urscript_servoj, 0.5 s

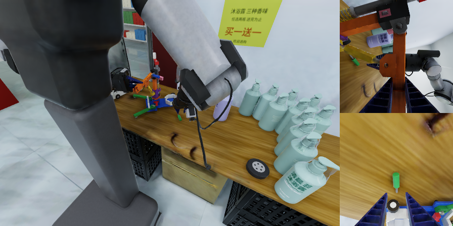R joints -11 -44 32 -97 -41 56 81, 314 -225 65, 19 16 -97, -64 77 0, 34. L joints 0 16 -16 -71 122 64 139, 276 -7 205, 38 -93 2, -21 -7 98, 21. Camera -279 -440 585, 69 33 -64, 44 -90 1
servoj([-0.2001, -0.7628, 0.5647, -1.6953, -0.7072, 0.9837, 1.4177]) # right
rq_move(172) # right
servoj([0.0031, 0.2707, -0.2731, -1.2398, 2.1363, 1.1128, 2.4271]) # left
rq_move(203) # left

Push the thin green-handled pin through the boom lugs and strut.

servoj([-0.1932, -0.7312, 0.5650, -1.6523, -0.6809, 0.9533, 1.3954]) # right
rq_move(170) # right
rq_move(209) # left
